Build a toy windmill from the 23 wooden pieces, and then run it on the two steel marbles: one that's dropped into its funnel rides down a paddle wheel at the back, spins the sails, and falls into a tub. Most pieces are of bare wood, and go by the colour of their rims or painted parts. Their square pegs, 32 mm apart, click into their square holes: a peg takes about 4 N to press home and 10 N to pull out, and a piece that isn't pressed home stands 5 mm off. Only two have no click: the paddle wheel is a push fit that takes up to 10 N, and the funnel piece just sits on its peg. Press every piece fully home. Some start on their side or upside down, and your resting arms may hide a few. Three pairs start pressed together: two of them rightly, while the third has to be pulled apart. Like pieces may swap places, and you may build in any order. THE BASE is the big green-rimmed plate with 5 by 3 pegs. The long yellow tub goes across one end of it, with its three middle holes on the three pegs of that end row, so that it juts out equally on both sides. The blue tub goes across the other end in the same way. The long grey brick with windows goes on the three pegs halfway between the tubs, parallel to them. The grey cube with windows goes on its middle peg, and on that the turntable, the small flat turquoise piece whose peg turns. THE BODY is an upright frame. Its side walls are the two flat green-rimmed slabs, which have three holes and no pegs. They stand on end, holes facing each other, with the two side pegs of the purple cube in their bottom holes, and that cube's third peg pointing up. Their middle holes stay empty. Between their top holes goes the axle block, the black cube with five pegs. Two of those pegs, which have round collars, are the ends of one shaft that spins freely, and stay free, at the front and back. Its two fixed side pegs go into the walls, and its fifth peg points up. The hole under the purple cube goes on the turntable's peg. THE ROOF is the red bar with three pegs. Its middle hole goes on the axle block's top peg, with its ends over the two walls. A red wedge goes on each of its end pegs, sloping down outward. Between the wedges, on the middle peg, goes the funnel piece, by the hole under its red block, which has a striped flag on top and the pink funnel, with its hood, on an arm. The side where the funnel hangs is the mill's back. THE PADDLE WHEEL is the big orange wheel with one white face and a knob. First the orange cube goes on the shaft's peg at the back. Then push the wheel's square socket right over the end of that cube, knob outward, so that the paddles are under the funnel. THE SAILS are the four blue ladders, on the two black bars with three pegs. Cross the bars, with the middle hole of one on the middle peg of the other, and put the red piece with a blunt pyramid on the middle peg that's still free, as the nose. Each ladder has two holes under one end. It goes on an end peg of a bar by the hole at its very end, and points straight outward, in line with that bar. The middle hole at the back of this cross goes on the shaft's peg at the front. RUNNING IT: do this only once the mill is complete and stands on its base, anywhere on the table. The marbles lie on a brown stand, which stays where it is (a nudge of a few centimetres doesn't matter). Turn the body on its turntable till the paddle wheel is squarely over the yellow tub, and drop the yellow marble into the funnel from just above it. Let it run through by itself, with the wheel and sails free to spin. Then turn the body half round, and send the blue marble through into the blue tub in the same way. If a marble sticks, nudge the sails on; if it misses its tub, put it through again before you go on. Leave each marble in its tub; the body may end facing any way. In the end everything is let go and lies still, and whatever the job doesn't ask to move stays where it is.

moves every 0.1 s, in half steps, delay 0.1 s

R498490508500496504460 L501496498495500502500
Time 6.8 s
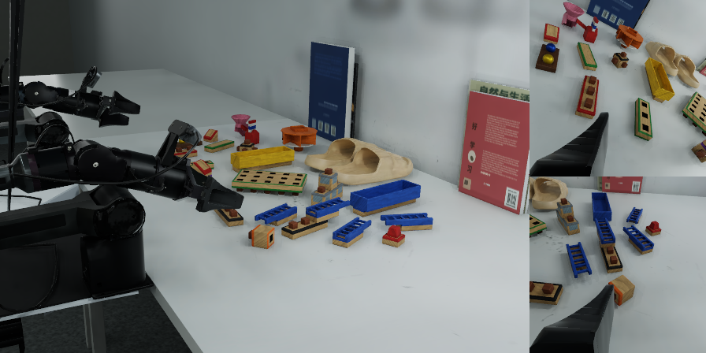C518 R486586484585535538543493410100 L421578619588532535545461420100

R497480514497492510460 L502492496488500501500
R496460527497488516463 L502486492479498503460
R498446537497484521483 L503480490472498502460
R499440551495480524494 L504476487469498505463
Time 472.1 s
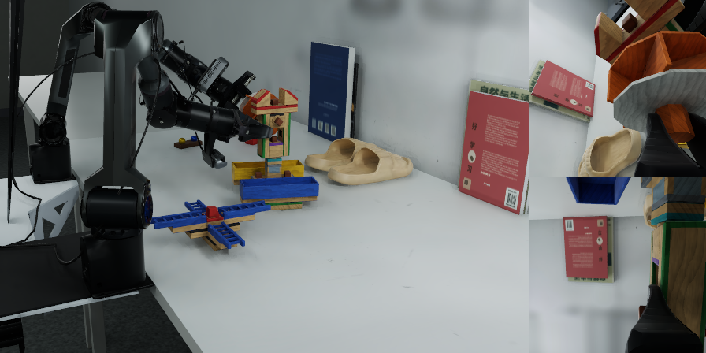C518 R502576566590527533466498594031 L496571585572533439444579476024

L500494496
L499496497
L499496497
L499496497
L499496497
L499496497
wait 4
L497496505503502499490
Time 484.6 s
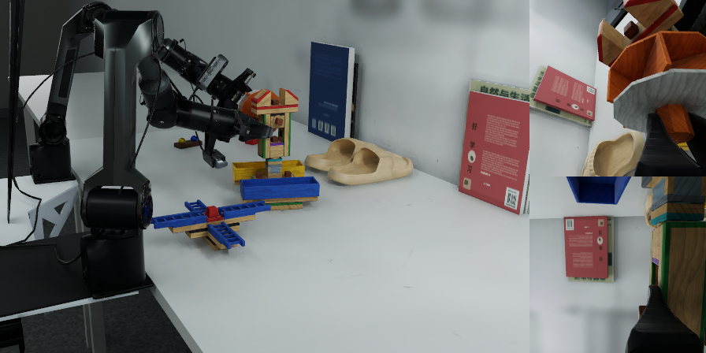C518 R503576565590527533466499594031 L495569585571532437445580478024

L501504507
L500504504
L500504504
L500502504
L501502503
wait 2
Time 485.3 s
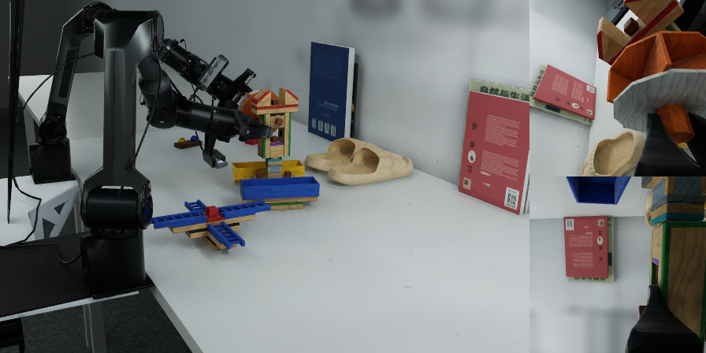C518 R503576565590527533466499594031 L496570585571532438445580478024

hold
L498500504503500495490
L496500507505500489490
L495502511509500478490
L495500511511498470490
L496496509511498463490
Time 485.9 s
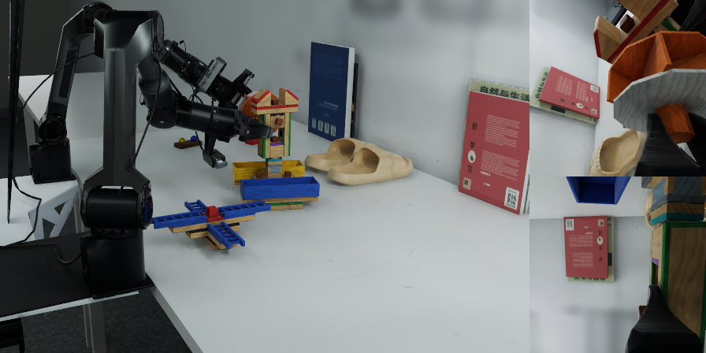C518 R503576565590527533466499594031 L495571587574529439452586483024

L497494505512498461490
L499494502509498469490
L500496500505498476490
L499496497503500486490
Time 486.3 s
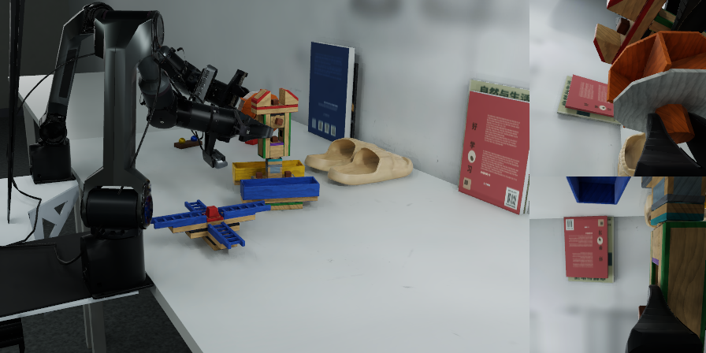C518 R503576565590527533466499594031 L495570588579520441468594489024

L499498493499500493490
L500498491
L500498491
L498500490
